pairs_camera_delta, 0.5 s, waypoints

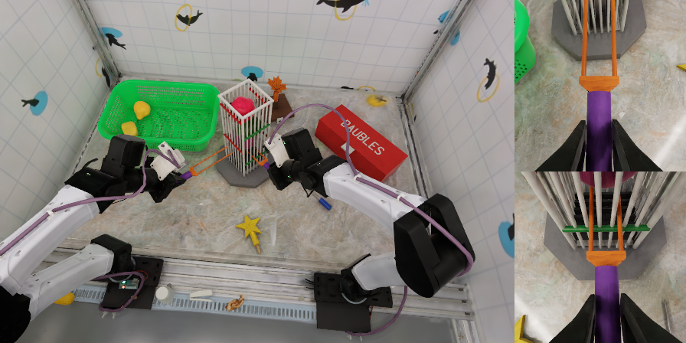R 45 -5 841, -42 -2 91, 77 -53 35, 18. L -209 19 791, 52 0 86, 59 72 -36, 18. Camera 829, 2 -52 -85

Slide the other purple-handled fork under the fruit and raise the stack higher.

R: position x=+3 y=-16 z=-30 rotation rx=-0.5 ry=+0.2 rz=-0.2 grip=-18 | L: position x=-79 y=+45 z=+34 rotation rx=-1.6 ry=-1.6 rz=+6.2 grip=-18
